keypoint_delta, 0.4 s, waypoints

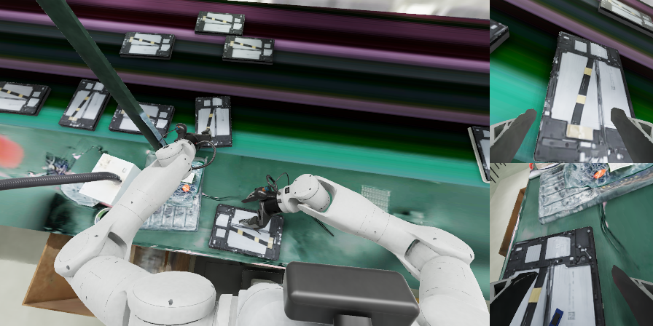R -3 840 174, -76 65 -6, 19 31 93, 82. L -177 831 479, 11 65 75, 94 -32 13, 82. Camera 900, 0 92 39, 100 0 0

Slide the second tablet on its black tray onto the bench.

R487483581501524596521487529 L500500500500500500500500500
